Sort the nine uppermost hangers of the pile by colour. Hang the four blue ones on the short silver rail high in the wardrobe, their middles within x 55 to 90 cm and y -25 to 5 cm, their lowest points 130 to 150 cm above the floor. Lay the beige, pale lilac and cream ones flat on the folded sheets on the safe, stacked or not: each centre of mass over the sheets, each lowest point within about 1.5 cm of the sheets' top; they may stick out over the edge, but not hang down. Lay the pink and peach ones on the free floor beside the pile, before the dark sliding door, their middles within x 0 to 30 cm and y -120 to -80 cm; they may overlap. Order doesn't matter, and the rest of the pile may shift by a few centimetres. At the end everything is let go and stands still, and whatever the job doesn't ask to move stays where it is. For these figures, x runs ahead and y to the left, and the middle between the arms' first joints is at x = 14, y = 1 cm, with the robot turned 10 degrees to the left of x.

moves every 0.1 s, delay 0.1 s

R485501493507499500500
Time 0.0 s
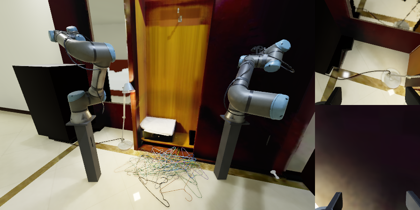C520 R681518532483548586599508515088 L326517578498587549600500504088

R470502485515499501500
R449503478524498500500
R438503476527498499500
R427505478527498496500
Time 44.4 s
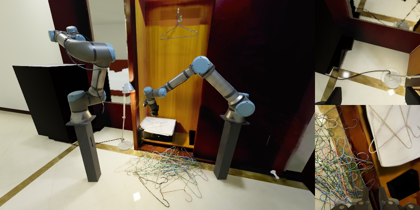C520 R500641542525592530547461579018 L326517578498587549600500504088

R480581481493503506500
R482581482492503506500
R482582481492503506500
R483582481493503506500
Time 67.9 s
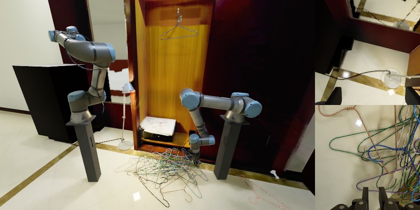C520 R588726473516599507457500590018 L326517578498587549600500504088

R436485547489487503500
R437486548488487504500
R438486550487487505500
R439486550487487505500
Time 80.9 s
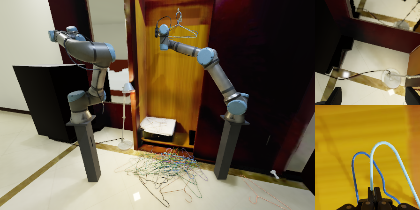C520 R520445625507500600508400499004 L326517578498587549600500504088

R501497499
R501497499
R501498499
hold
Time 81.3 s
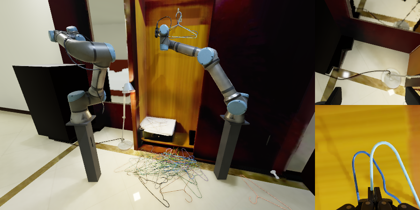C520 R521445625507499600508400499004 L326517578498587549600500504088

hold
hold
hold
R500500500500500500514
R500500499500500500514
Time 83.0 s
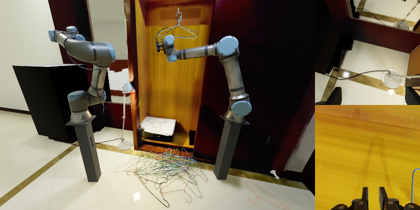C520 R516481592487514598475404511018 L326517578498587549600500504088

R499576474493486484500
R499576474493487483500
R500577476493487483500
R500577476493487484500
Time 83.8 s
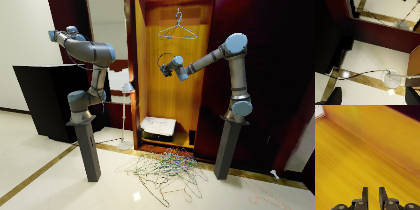C520 R516537574466541585434425510018 L326517578498587549600500504088

R504579477492486484500
R505580477492486484500
R505580477493486484500
R506580476493486485500
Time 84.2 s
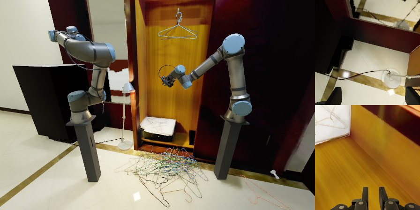C520 R518566565461556573420440503018 L326517578498587549600500504088

R506579476492486485500
R508579476492486485500
R509579476492486485500
R509579476492486485500
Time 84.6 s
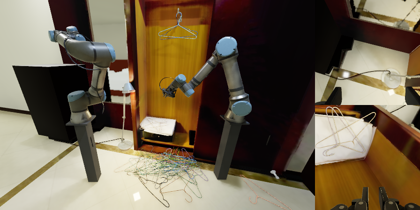C520 R520594556461570560410456492018 L326517578498587549600500504088

R509579476492485485500
R509579476492485485500
R511579476492485486500
R512578476491486486500
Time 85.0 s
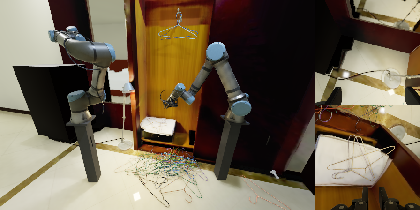C520 R523622547465582546406472478018 L326517578498587549600500504088

R513578476491485486500
R513578475491485486500
R513579476492484486500
R513578476492485487500
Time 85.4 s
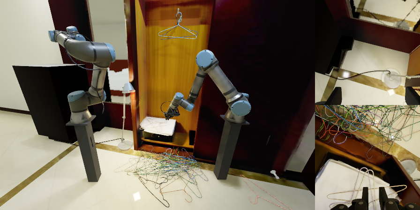C520 R527650538473591530408485463018 L326517578498587549600500504088

R514578476491485487500
R515578475491485488500
R516578476491484488500
R516579477492484489500
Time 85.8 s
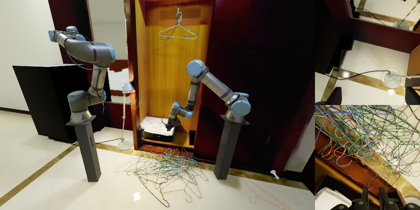C520 R532678530483597516416494446018 L326517578498587549600500504088

R516578477492485489500
R516578478492486490500
R514573480493487491500
R513569483494489493500
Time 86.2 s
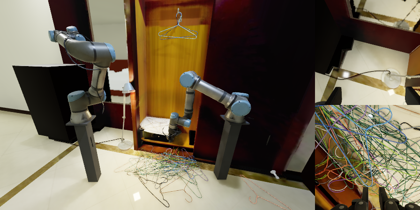C520 R537706522494600504427498432018 L326517578498587549600500504088

R508556490497494496500
R505547495498498498500
R502525499
R502512499
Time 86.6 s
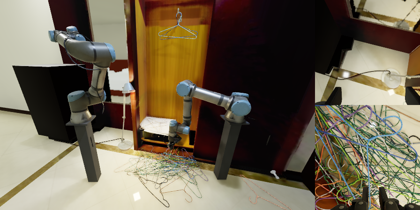C520 R539725519499600500432499426018 L326517578498587549600500504088

R502501499
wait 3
R501517499
R501533499
R501551499
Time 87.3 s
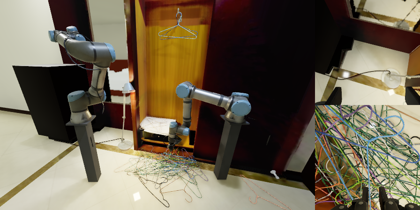C520 R540730519499600499432499426018 L326517578498587549600500504088

R502557499499499500500
R502555499
R502548499
R501537500
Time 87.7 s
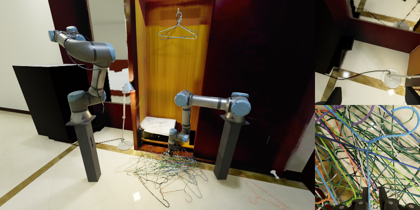C520 R540749518499600498433498426018 L326517578498587549600500504088

R501531500
R501523499
R501519499
R501514499
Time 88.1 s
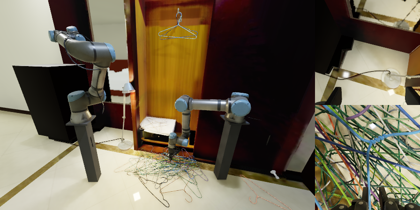C520 R540760518499600499433498426018 L326517578498587549600500504088

R501512499
R501509499
R501507499
R501504500
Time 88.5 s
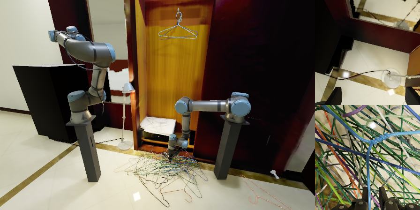C520 R540764518499600499433498426018 L326517578498587549600500504088

R501503500
hold
R501502499
hold
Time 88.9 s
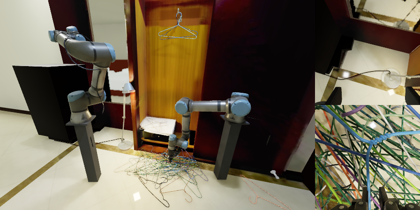C520 R540764518499600498433498426018 L326517578498587549600500504088

hold
R501501500500500499482
R500500500500500500482
R499497505500500500483
R498494509
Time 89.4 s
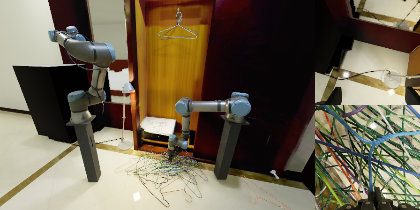C520 R540765518499600498433498426004 L326517578498587549600500504088

R497489512
R496484511
R497474507
R498466504
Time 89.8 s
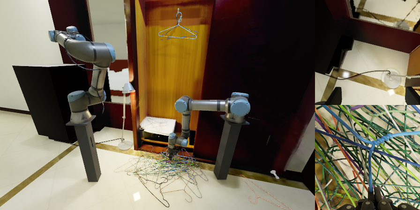C520 R540761521499600498433498426004 L326517578498587549600500504088

R498451502
R497441502
R497439501
R497443502
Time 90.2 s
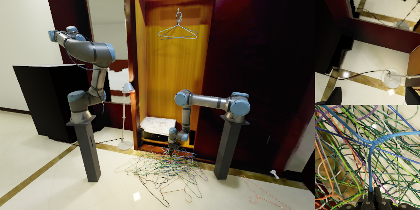C520 R540744522500600498433498426004 L326517578498587549600500504088

R498466501
R498484501
hold
hold
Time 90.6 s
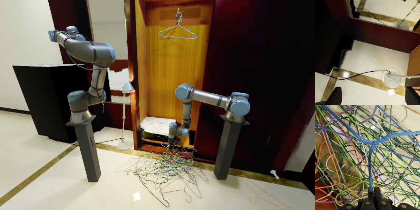C520 R539732522499600498433498426004 L326517578498587549600500504088

hold
R498481504502504501496
R496463508503509503496
R494439513505515505496
R493429515506517506496
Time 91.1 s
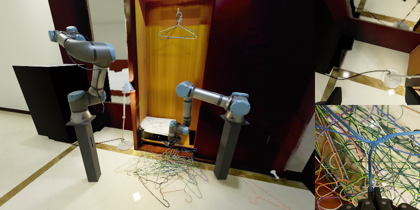C520 R539724523497600501428499431004 L326517578498587549600500504088

R493420517507518507496
R493419517507518508496
R494419517506519508496
R495419517506519508496
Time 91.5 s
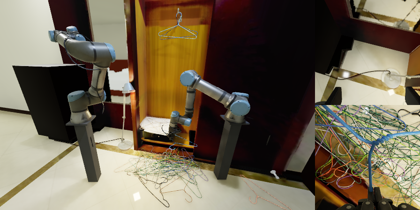C520 R537696529490599510414496449004 L326517578498587549600500504088

R496419517507519509496
R496419517507519510496
R497419517507519511496
R498419516507518510496
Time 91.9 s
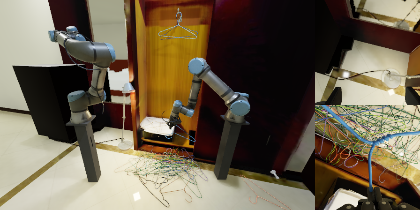C520 R535667535482596521405489470004 L326517578498587549600500504088

R499419516507518511496
R499418516507518511496
R500419516507518512496
R501419516507518512496
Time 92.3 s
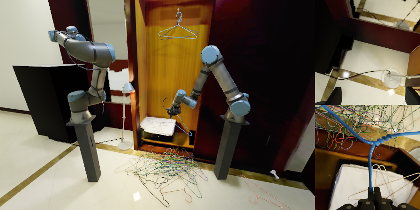C520 R535637541476591534403477491004 L326517578498587549600500504088

R502420515507517513496
R503418515507517513496
R504419515507517513496
R504418515507517513496
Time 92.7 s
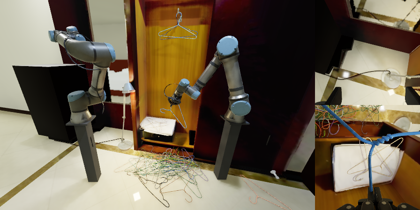C520 R536608546471583548408462510004 L326517578498587549600500504088

R504418515507517514496
R505418515507517514496
R506418515507517514496
R507418515507516514496
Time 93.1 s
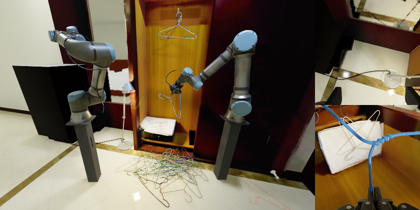C520 R537578552469573561420446525004 L326517578498587549600500504088

R508418514507516515496
R508419514507516515496
R509418514507516515496
R509418514506516515496
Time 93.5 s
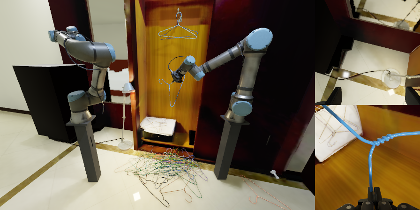C520 R540549557471561573437430534004 L326517578498587549600500504088

R511418513506516515496
R511418513506516515496
R512419513507515515496
R512419513507515515496
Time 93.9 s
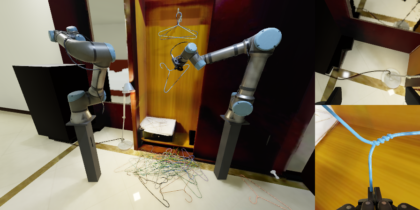C520 R544519562476550583459417538004 L326517578498587549600500504088

R513419513507515515496
R513418512507515515496
R514419512507514516496
R514420511507514516496
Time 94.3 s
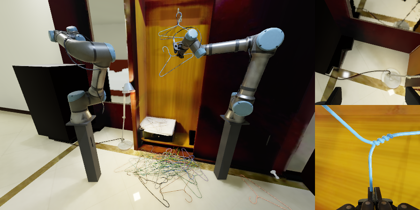C520 R548489567484539591484408536004 L326517578498587549600500504088

R515421512507515516496
R515420513507515516496
R516421512507514516496
R516421512507514516496
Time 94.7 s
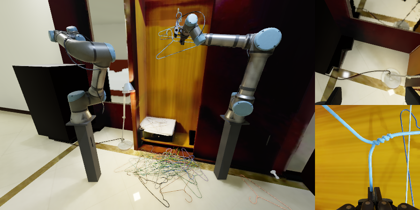C520 R554460571495528596509405529004 L326517578498587549600500504088

R517421512508514516496
R517421512508514517496
R518427511508513516496
R517432510508513515496
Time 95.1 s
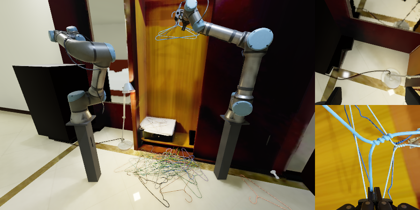C520 R560431575507519598533407516004 L326517578498587549600500504088

R514446508507510512496
R512456506506508510496
R507477504503504505496
R503490502501502502496
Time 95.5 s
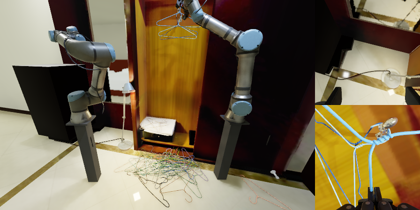C520 R565412578516512598548412503004 L326517578498587549600500504088

hold
hold
hold
hold
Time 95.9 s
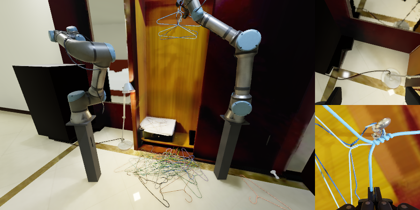C520 R565410578517512598549413503004 L326517578498587549600500504088

R502500512501504500496
R505501525501507500496
R509501536502508500496
R510500539502506500496
R509500538501503500496
